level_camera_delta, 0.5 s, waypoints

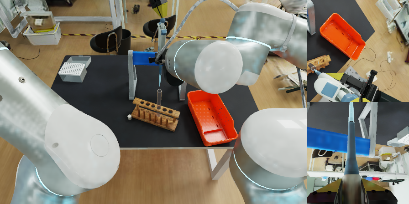R 35 435 575, -23 53 82, -96 -1 -27, 22. L 32 287 586, 41 82 -40, 60 -57 -56, 0. Camera 839, 1 77 63, 100 -1 0

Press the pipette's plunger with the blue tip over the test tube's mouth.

R500500500500500500478 L501506501500501499500
